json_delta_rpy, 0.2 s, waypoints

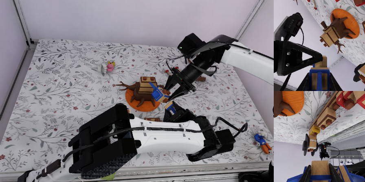R 281 -27 174, -31 61 -73, -87 -48 -4, 31. L 221 -26 186, 96 10 -28, -28 60 -75, 31. Camera -122 206 699, 62 -18 -77, -10 -98 15

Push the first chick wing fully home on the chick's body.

{"right": {"rotation": {"roll": 0.1, "pitch": 0.0, "yaw": -0.1}, "grip": 0.19}, "left": {"position": {"x": 5.1, "y": 2.9, "z": 0.8}, "rotation": {"roll": -0.3, "pitch": 0.2, "yaw": 0.3}, "grip": 0.20}}
